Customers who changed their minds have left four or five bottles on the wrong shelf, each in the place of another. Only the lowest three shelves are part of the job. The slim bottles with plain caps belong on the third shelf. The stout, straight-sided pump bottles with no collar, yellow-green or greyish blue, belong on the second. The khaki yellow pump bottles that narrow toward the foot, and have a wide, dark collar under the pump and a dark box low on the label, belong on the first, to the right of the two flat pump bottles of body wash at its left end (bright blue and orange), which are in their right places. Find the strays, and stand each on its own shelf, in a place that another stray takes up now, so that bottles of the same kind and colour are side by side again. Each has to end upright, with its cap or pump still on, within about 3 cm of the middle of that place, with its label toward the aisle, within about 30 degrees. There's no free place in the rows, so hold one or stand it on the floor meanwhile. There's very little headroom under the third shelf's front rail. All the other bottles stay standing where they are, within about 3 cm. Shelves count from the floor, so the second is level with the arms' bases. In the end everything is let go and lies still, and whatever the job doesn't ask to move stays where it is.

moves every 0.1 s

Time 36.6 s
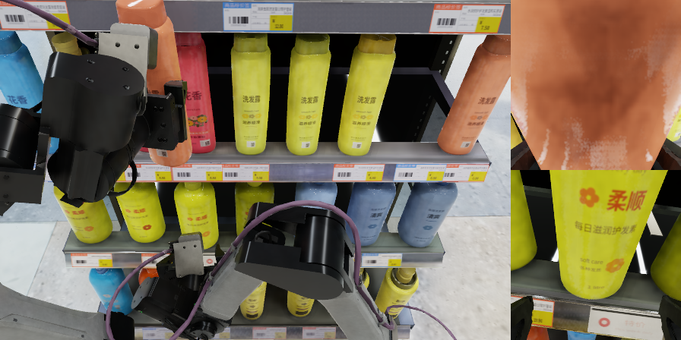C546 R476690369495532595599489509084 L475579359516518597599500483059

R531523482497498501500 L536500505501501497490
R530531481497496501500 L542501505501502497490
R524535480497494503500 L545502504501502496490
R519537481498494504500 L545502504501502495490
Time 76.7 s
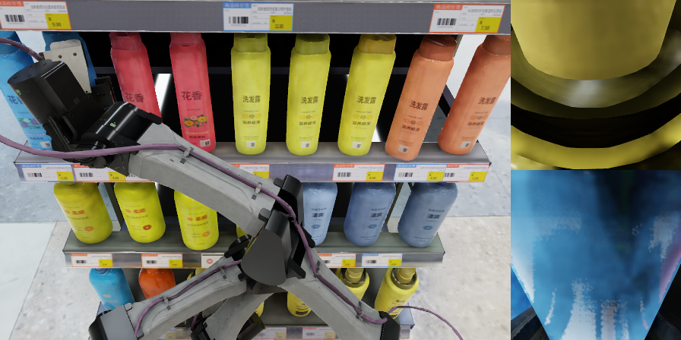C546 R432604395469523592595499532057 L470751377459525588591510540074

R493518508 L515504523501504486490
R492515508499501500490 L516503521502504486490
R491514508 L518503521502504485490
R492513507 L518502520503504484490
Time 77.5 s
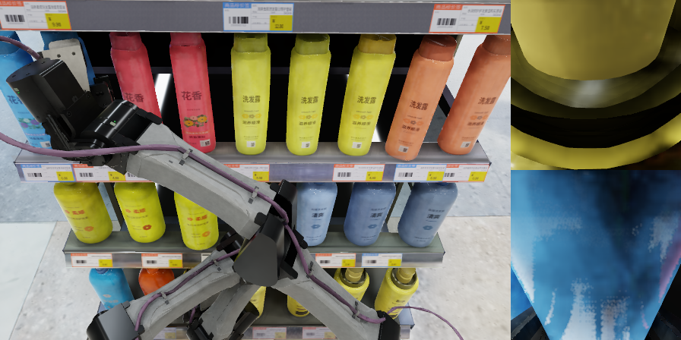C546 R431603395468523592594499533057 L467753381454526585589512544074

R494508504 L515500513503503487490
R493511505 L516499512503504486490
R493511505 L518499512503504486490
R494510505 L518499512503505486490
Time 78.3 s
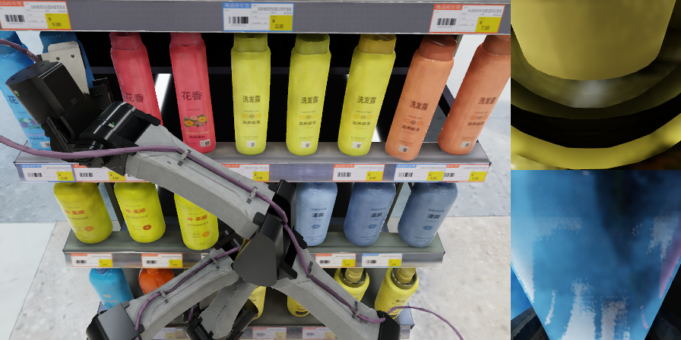C546 R430605395468524592594499533057 L468754382455528585589511544074

R498503504 L516496509504503488490
R498505503 L512495508505502490490
R500505502 L510493507505501492490
R502499500 L507493506505501494490
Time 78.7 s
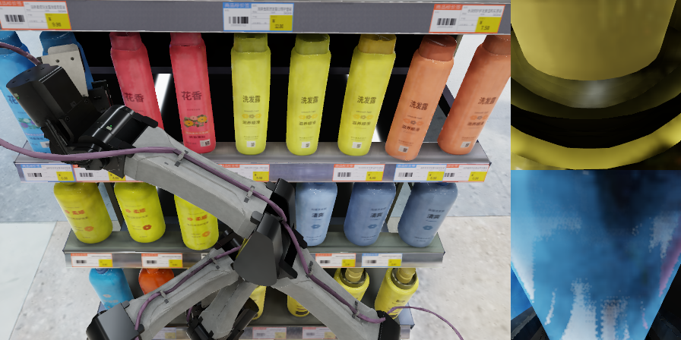C546 R429606396468523592594500533057 L470755384459530586591505542074

R502497499 L505494504504500496490
R502498500 L503496503503500497490
R502498499 L502498501
R502498500
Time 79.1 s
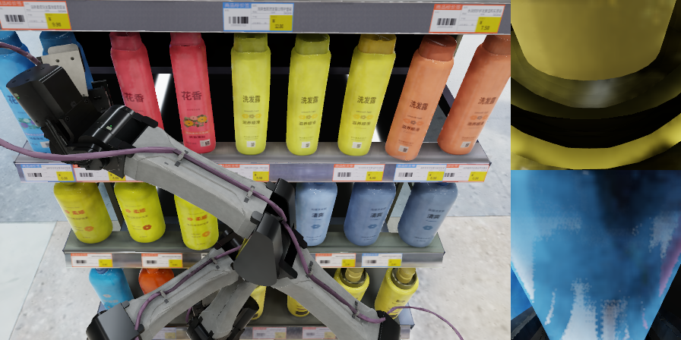C546 R429606396468523592594500533057 L471754384460529587591501541074

R502498499
R502497499
R502497500
R502497500
R502497500
R500493498502500502490 L500505501499500501490
R498490496503500504490 L501511502
R498499496501500500490 L500516500496501502490
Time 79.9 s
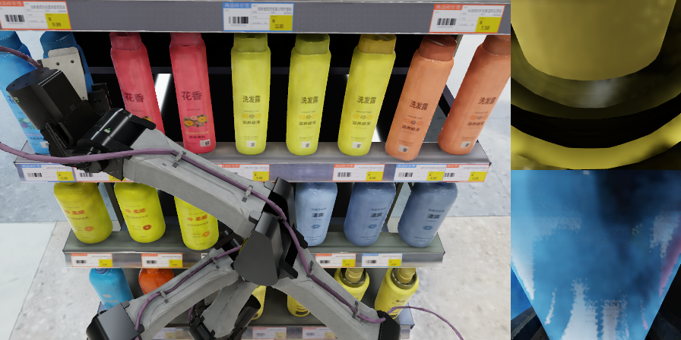C546 R429608397469523592595500532057 L473754386461528588591497541074

R500505495500499496490 L496522496493502504490
R500514495498498493490 L491527489489504506490
R498524495496497489490 L491530487486506507490
R497531495495497487490 L492530486485506506490
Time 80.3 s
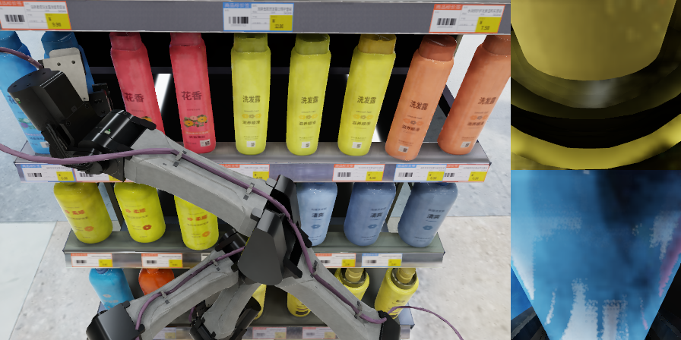C546 R429608397469522592595501532057 L473757386462530587592500540074

R495539495494496484490 L494529487485507506490
R494541495494496484518 L493530486484507506516
R494542495493496483518 L492532485484507506516
R494541494494496484516 L490526482485505506514
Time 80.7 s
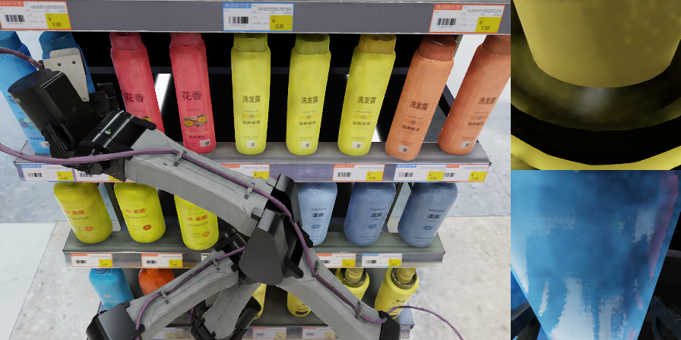C546 R429607396469522592595501532073 L473757386462530587592500540088

R494539493494497486500 L488520479487503506500
R494539491494497486500 L488521474486503507500
R495536490494497487500 L489521472486503507500
R497536485494497487500 L490522467486504508500
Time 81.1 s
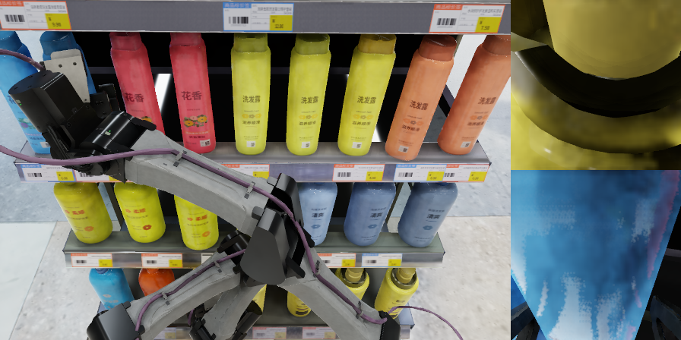C546 R430608396470522593595500531074 L473757383462530587591499540088

R498535481494497488500 L488522463485503509500
R501535474495497488500 L485521459485503511500
R503534469495498488500 L482519458485502512500
R506535462495497487500 L485518461486501510500
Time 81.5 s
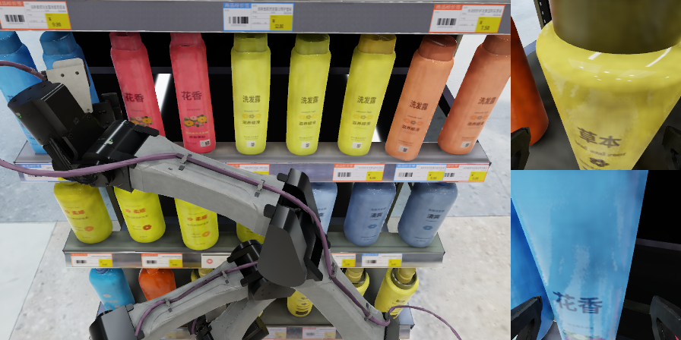C546 R433609390470523593595500530074 L474757375464530588593501538088

R507534457495497486500 L490517465487501508500
R507533459495497486500 L489515466487500508500
R505530463496497487500 L485514465487500510500
R503529474496497488500 L481514467487500511500
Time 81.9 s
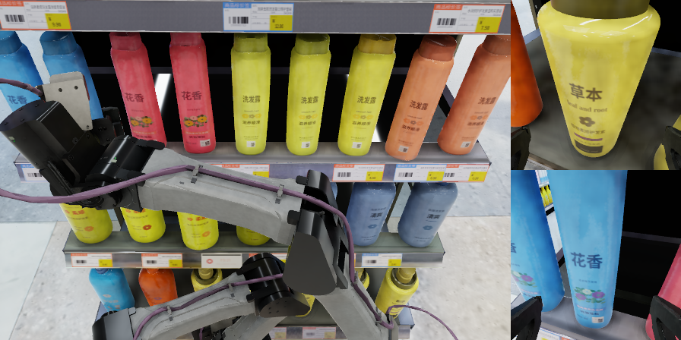C546 R436606378469522592595501532074 L479757368468531590594497534088

R502531483496497487500 L478513471488499512500
R499533490496498487500 L477510478490499512500
R496537492496497485500 L478508483491499511500
R494539493496497485500 L476507486491498512500
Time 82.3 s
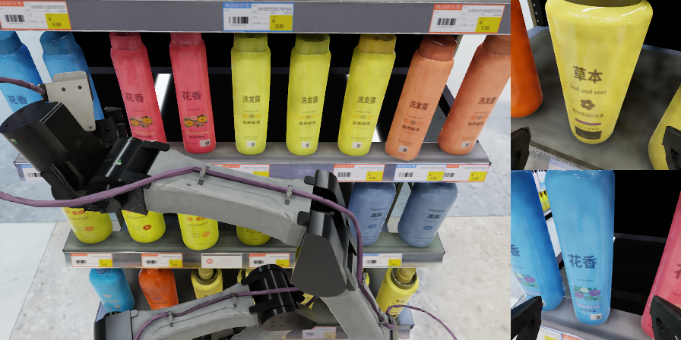C546 R438605377469521593595504531074 L480757365470530590594495533088

R493540492495496484500 L476509487490498513500
R494539492495496484500 L477510488489498513500
R494538492495496484500 L477510488488498513500
R495529493497497488500 L477510488488499514500
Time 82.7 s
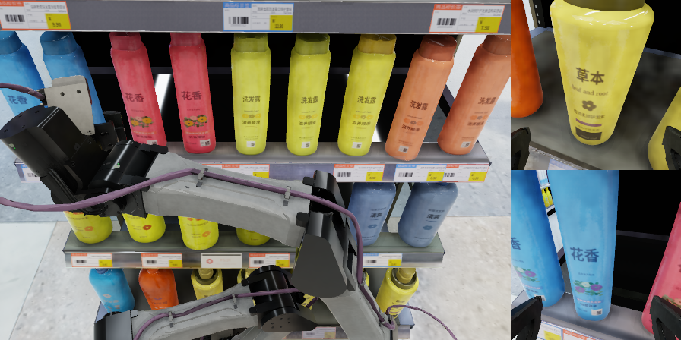C546 R437607376469522593595501531074 L480757364470529591594494534088

R497517496498498493500 L477510488488499514500
R499505498499499497500 L478510489488499513500
R500498500499499500500 L479510490489498512500
L483506493492499510500
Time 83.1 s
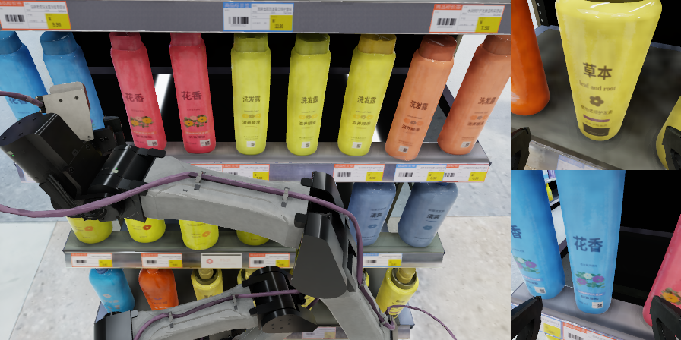C546 R437608375469523592595500532074 L478758363468532589594499534088

L488502496495499508500
L493499498499500505500
L497497500501501504500
L499495501502501503500
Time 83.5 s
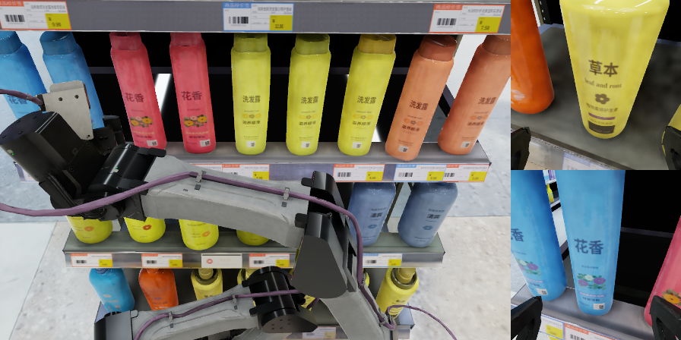C546 R436607375468522592595502532074 L478758363468533589594500534088

L501493502503501502500
R501503500 L501493503503501502500
R501504500 L500493502503501503500
R500503501 L500493502503501503500
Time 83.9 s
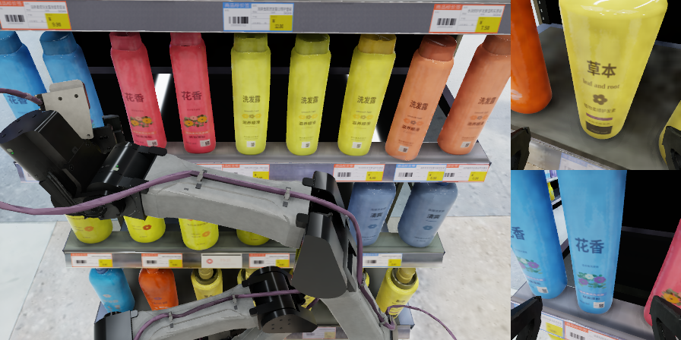C546 R437608375468524592594500533074 L478758363468532589594498534088

L499493502503501504500
L499494502502501504500
L499494502502501504500
L499495501501501504500
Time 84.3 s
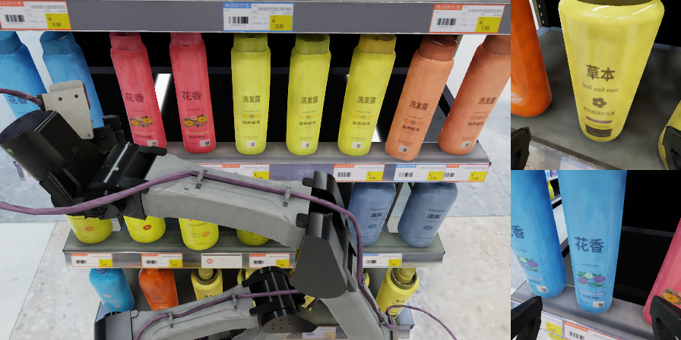C546 R437608375468524592594500533074 L478757363469531590594499533088

L500496501501501503500
L500497500
hold
hold
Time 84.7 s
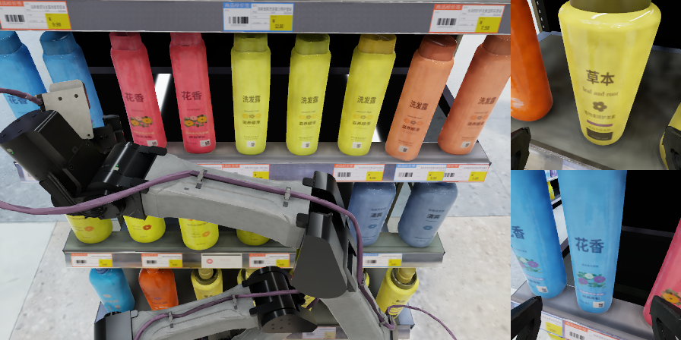C546 R437608375468524592594500533074 L478757364469529590594500533088

hold
hold
hold
hold
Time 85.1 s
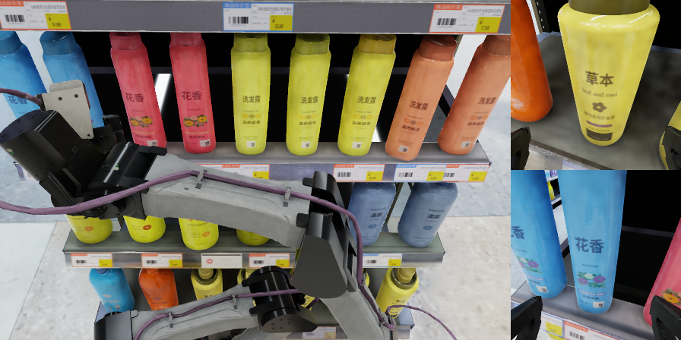C546 R437608375468524592594500533074 L478756364468529590594500533088

hold
hold
hold
hold
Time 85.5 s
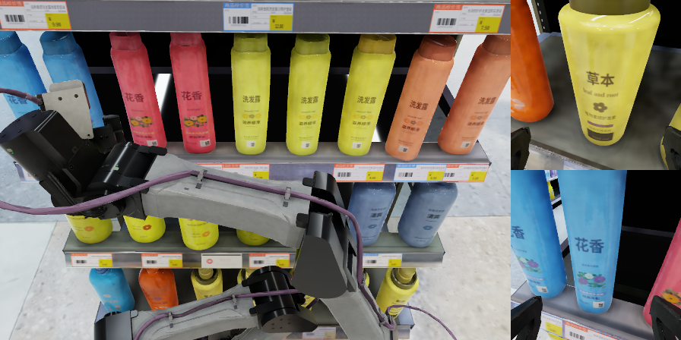C546 R437608375468524592594500533074 L478756364468529590594501533088

hold
hold
hold
hold
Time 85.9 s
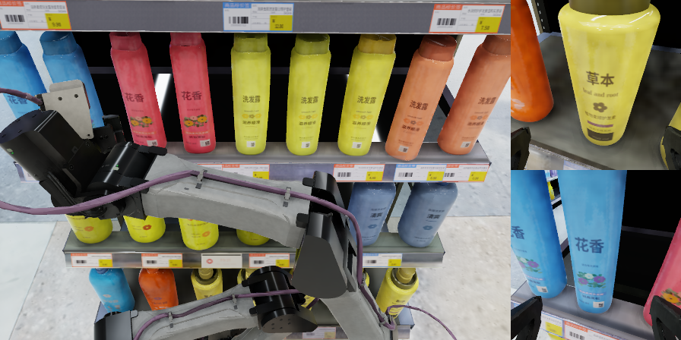C546 R437608375468524592594500533074 L478756364468529590594501533088

hold
hold
hold
hold
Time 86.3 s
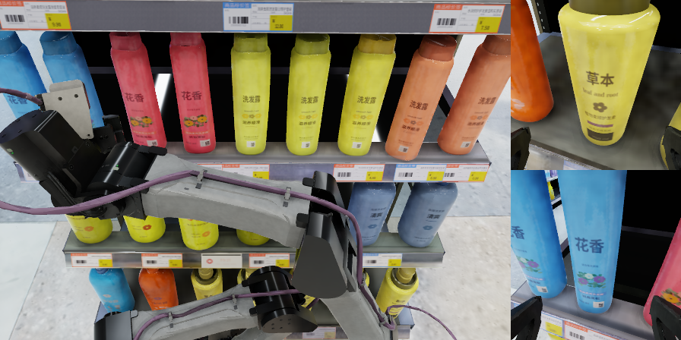C546 R437608375468524592594500533074 L478756363468529590594501533088

hold
hold
hold
hold
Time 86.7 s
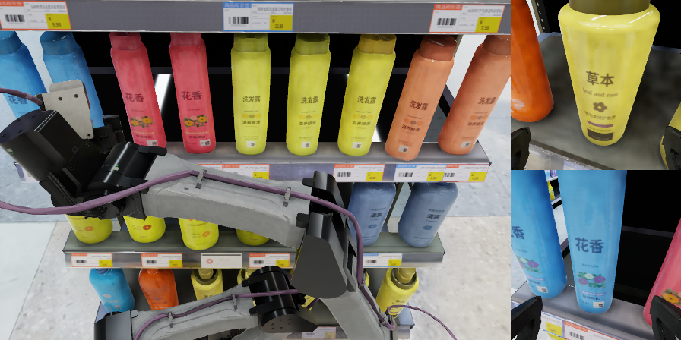C546 R437608375468524592594500533074 L478756363468529590594501533088

done
